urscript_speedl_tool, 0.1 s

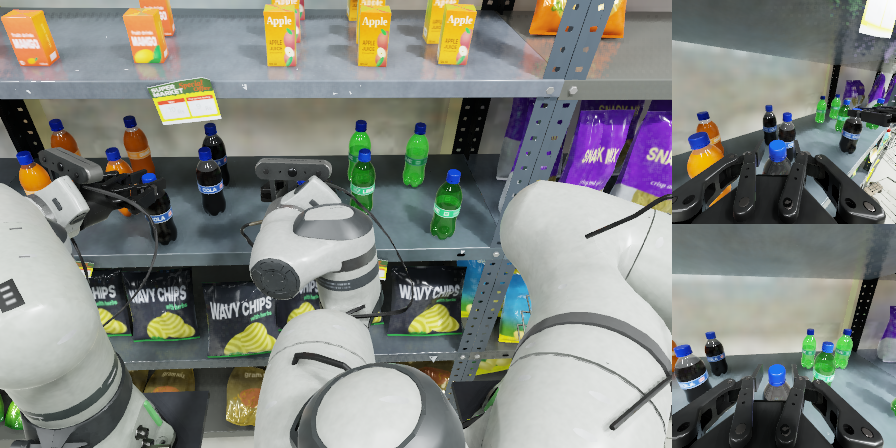R -53 533 778, 7 18 98, 100 0 -7, 49. L -351 535 763, 55 18 82, 83 0 -55, 50. Camera 690, 1 64 77, 100 -2 0

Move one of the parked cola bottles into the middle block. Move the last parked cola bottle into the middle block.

speedl(in_tool([-0.001, 0.000, -0.003, 0.00, 0.00, 0.00]), a=5) # right
rq_move(112) # right
speedl(in_tool([-0.002, -0.002, -0.003, 0.00, 0.00, 0.00]), a=5) # left
rq_move(110) # left
